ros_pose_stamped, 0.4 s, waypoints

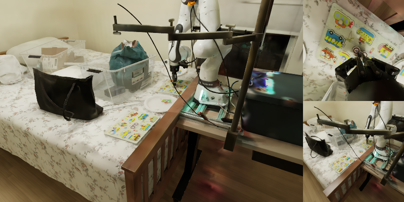R 303 -212 38, -7 -1 -100, -50 86 2, 12. Camera -228 1201 718, 41 -77 -49, -88 -47 0
pose: {position: {x: 0.3029, y: -0.2115, z: 0.0381}, orientation: {x: 0.261, y: -0.965, z: -0.003, w: 0.035}}
gripper: {position: 0.0119}

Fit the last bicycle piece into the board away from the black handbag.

pose: {position: {x: 0.3052, y: -0.2138, z: 0.0337}, orientation: {x: 0.262, y: -0.964, z: -0.003, w: 0.036}}
gripper: {position: 0.0003}
